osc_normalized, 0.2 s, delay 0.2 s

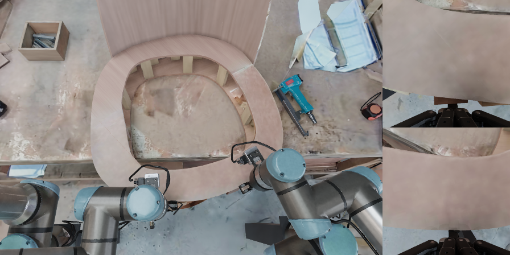R 183 -242 153, -1 0 -100, 42 -91 0, 0. L 117 69 129, -1 -1 -100, 5 -100 1, 0. Camera 80 -16 999, 34 -3 -94, -3 -100 2

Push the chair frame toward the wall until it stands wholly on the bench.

[0.019, -0.002, 0.000, 0.000, 0.000, 0.000, 1.00, 0.020, 0.002, 0.002, 0.000, 0.000, 0.000, 0.99]
